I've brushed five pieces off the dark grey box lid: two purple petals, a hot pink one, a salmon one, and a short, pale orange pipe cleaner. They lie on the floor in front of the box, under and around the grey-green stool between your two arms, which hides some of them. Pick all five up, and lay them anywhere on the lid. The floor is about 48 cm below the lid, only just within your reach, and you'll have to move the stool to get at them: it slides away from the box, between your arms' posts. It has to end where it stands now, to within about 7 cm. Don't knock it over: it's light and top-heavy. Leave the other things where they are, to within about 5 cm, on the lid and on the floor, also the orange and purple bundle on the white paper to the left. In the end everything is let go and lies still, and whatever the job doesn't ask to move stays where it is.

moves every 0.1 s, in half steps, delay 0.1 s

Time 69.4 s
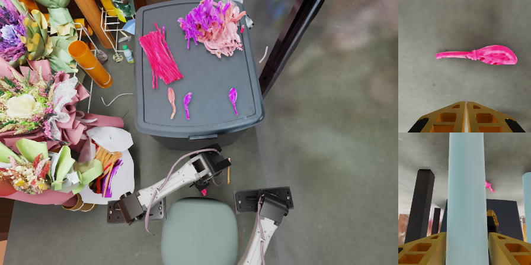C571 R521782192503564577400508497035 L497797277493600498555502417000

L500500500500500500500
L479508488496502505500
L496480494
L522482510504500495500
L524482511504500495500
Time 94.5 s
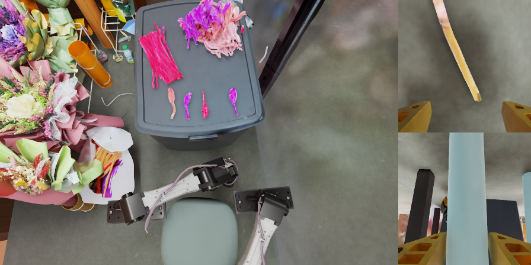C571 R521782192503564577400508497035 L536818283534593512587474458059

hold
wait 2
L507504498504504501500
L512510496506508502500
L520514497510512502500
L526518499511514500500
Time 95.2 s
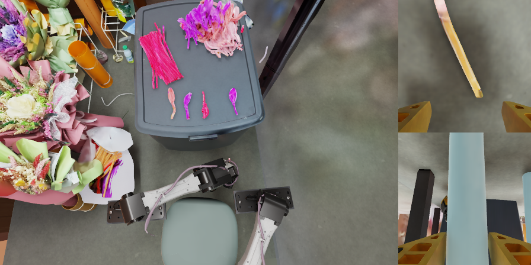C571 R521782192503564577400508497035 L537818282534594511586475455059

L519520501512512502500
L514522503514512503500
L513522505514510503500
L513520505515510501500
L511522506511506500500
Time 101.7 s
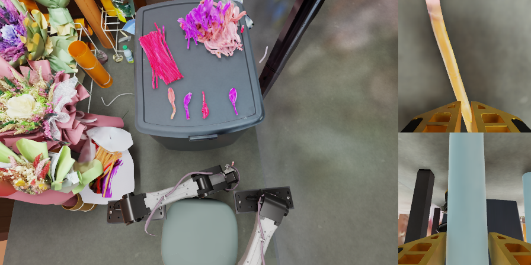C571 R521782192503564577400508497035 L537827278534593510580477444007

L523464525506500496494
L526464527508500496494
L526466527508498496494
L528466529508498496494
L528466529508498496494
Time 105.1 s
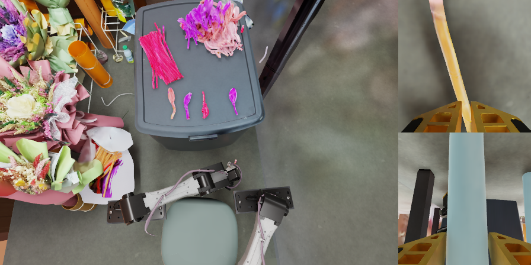C571 R521782192503564577400508497035 L540823281536593511579476444006

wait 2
L499486504498502499495
L499470508494504498495
L505440515492506497495
L536404528493508489495
L571380539494510481495
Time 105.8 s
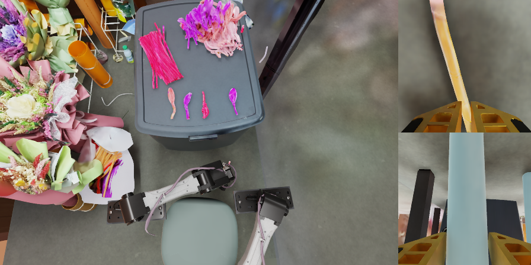C571 R521782192503564577400508497035 L530823279529595507580479444006

L585372542498512478495
L573376533500512483495
L557384523500512487495
L545410517499508491496
L544410518501506492496
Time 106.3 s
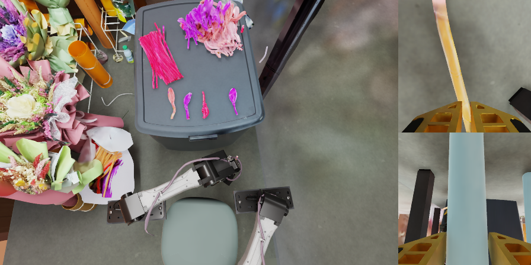C571 R521782192503564577400508497035 L539803285536593504576473440005

L541402517501506492496
L544388518503506492496
L550402521503506491496
L552400521505504491496
L543398516505504493496
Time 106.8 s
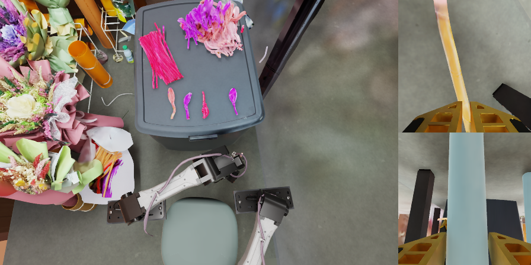C571 R521782192503564577400508497035 L542790287537593504574473438005

L541388515505504493496
L543404516507504492496
L547400517508504490496
L540398513508506495496
L539388510508506495496
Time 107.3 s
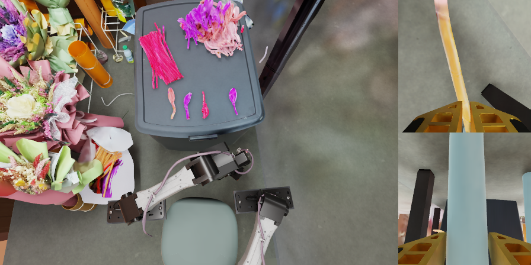C571 R521782192503564577400508497035 L545776288537593504573474437005

L543402511509504493496
L542398513512504492496
L534396511510504495496
L533386508510504495496
L540400508512504492496
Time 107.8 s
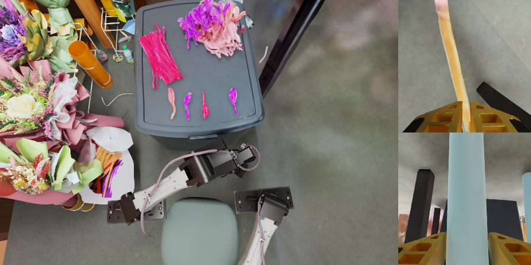C571 R521782192503564577400508497035 L548762290537593506573475436005

R500498500 L540398506512504492496
R499496502 L532398501510504495496
R499494502 L532386501512504496496
R500494500 L535398504512504492497
R497490501 L534394506514504492497
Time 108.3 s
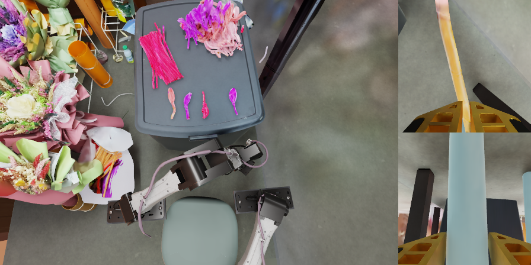C571 R521782193503563578400508497035 L552747292538592510572477434005

R497486503 L526394503512504496497
R496484505 L530382507513502494497
R494484500 L538392508512502490497
R492482505 L538384514515502488497
R491478512 L534380517514500490497
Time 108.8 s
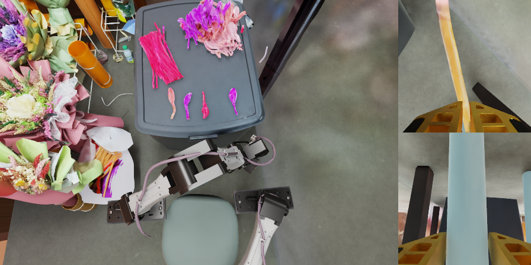C571 R522782196502562578400508496035 L551735293535593512572481434004

R489476519 L535364519517500489497
R486478510 L542378520516500485497
R486480516 L535378528516498487497
R484482526 L519380530514496490497
R484482532 L513380535514496490497
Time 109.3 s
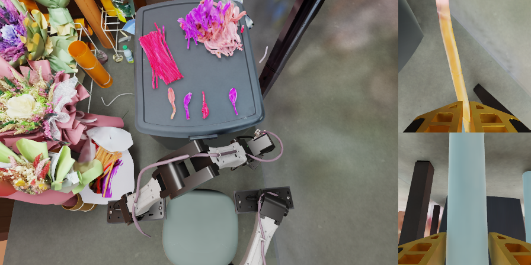C571 R522781202504563578400509497035 L551722295533593516574485434004

R482482544 L509372546515492488497
R482482555 L497372561514488490497
R482484536 L500396553514490490497
R482484542 L494406557514488492497
R479484550 L484412556510488495497
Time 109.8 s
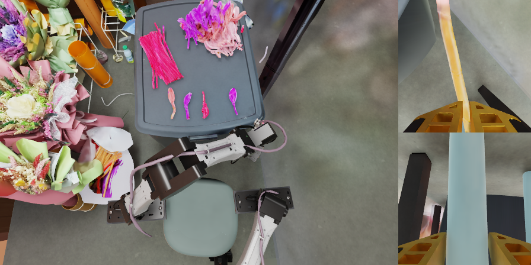C571 R522781212505563577400509499035 L548710302531593521577488438004

R477484562 L471414568510484495497
R478484571 L469410578511482493497
R479486573502494501490 L464414580510480495497
R479484573502494501490 L463420578510480495497
R479484569504492501490 L462428573510480497497
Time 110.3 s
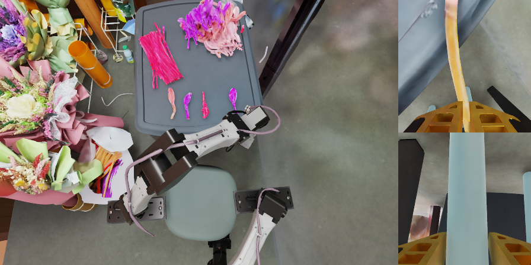C571 R521780227506565576400508501035 L538705314523595523585492448004

R479484563504492501490 L460430573510480497497
R481484553504490501490 L460436575507478498497
R480484544503490503490 L455446575506474500497
R479484533503492503490 L457458571506472502497
R480484527503492503490 L459476566503470503497
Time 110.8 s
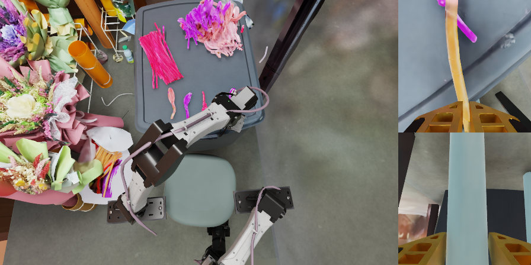C571 R521780238507565576400509501035 L527699327516595526592495461004

R480484518503492503490 L473488545503476503497
R481486516503492503490 L479498535500476504497
R480488518502492505490 L481500529500476506497
R480494520502494505490 L487498529500474504497
R480496518502494505490 L488500527502474505497
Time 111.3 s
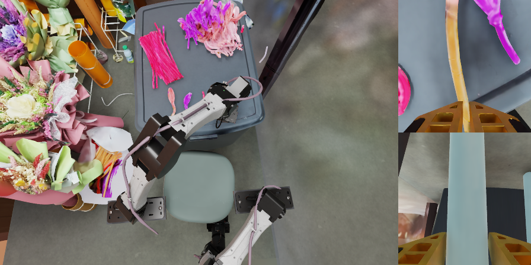C571 R520780241506565576400510500035 L521702333508597525596499474004

R482500515502494505490 L494500523503480503497
R484504513503492503490 L497502520504484501497
R485504512503492503490 L498502518504488501497
R487506512503492503490 L498502518504490500497
R488506510503492503490 L500496517505492498497
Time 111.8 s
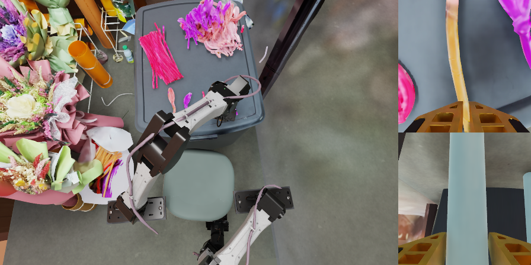C571 R520780242507565576400509501035 L519705335503597524598501480004

R490504511504492501490 L502496518505494498497
R490504511504492501490 L503502516505494498497
R490504511504492501490 L501504513504494500497
R490504511504492501490 L500502511504494500497
R490502509504492501490 L498502510504494501497
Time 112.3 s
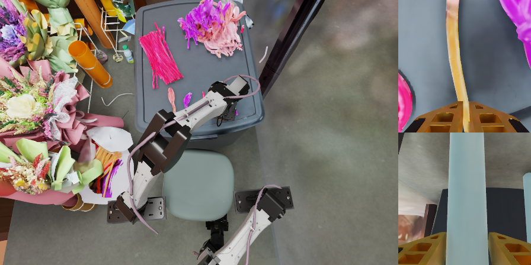C571 R519781243506565576400509500035 L520707336504597525598501481004

R492500505503494503490 L498500510
R491500501 L497498508
R492500499 L499496508
R492498497 L499492508
R492498497 L499492508
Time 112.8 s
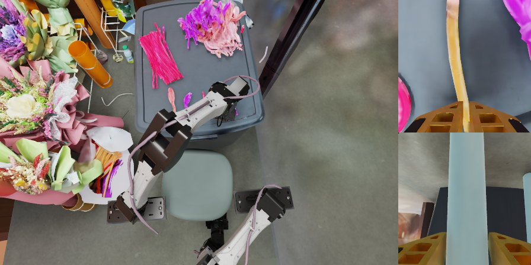C571 R519781243505564577400509498035 L519707336503597525598501482004

R492498497 L501494509
R492498497 L502494507
R492498497 L502494505
R492498497 L502494505
R492498497 L503494503
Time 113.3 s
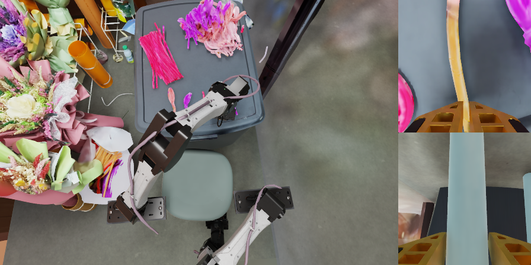C571 R519781243505564577400509498035 L519707337502596526599502484003

R494498498 L503496503
R496498499
hold
hold
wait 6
R500498500500500500540 L499500497498502499538
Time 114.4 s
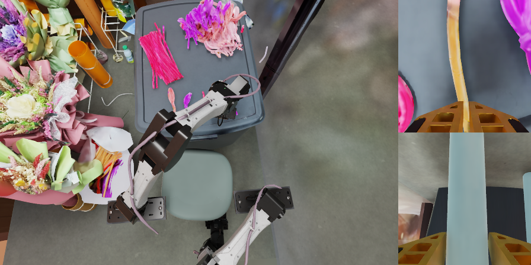C571 R518781243503564577400508498035 L520707338503596527599502484003

R498498499500500500540 L501500498498502499538
R503500499499502497538 L501500498501502498522
R514508492492506493510
R517510489491508490505
R517510489491508490500
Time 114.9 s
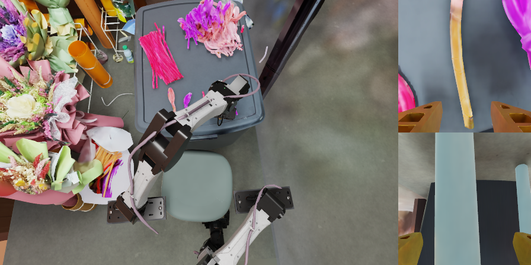C571 R516780245498561579400504495079 L520707338503596527599501484040

R516510491493508491500
R512508492494506493500 L500502496
R507506494495504496500 L498502495
R503504497 L498500495
R500496489 L499484497
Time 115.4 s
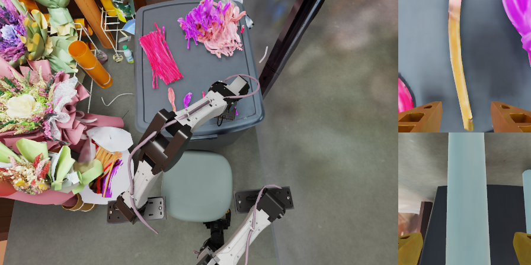C571 R518781244503564577400508498079 L519708337503596526599501483040

R500490483 L500466500
R498478465 L497438497
R497470445 L497408497
R495476451496500505500 L506402507507498492500
R494478447495502509500 L504390508512498490500
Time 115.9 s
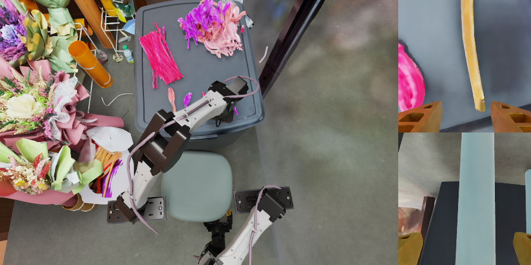C571 R519777239504563578401511497079 L517703334500597522598504483040

R500472449498502506500 L492392497510498491500
R501474451500502506500 L486404491507498492500
R499476446497502508500 L481404487507498492500
R498474448497504508500 L475410482506500496500
R499476451497504508500 L473418480
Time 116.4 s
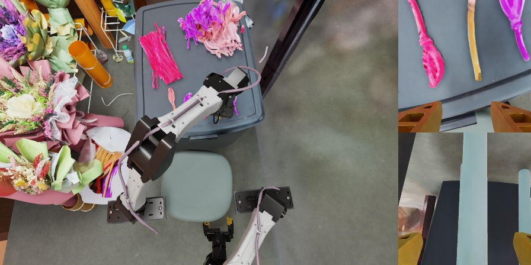C571 R520771230505562578401512496079 L514687332503597525599502483040

R497484461495504509500 L475430480
R498490471495504507500 L478444483
R499490480498502506500 L478452485
R498492482 L480460486
R496494482498500506500 L481464489
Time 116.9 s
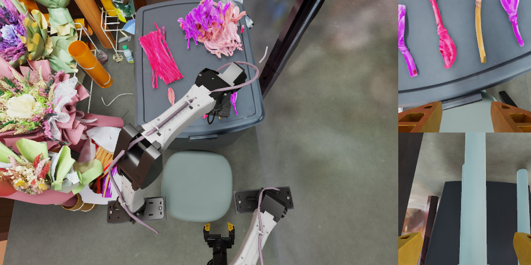C571 R520768226505563578401511498079 L510678328503597526599501483040

R495494483498500506500 L484470490
R495494485498500506500 L484472490
R494496487498500506500 L484472490
R494496487500500506500 L484470490
R496496488 L484470490
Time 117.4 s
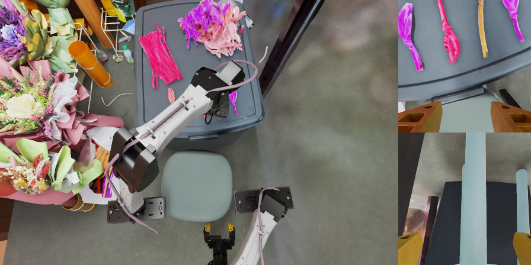C571 R520768225505563578401511498079 L509675327503597526599501483040

R496498488498500506500 L488474493
R496498492 L491480495
R495498496 L492482497
L492482497
L492484497
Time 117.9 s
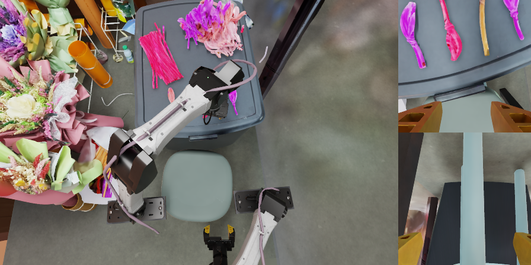C571 R520768224504564577400509498079 L508674326503597526599501483040

L492484497
L494484498
L496488499
L499494502
hold
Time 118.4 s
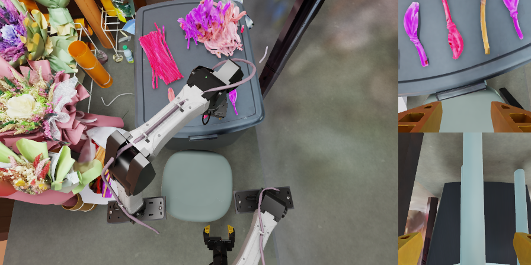C571 R520768224504564577400509498079 L507672326503596526599501483040

hold
hold
hold
hold
hold
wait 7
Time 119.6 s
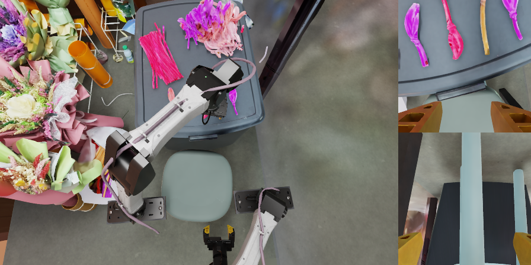C571 R520768224503564577400508498079 L507671326504596526599501483040

done
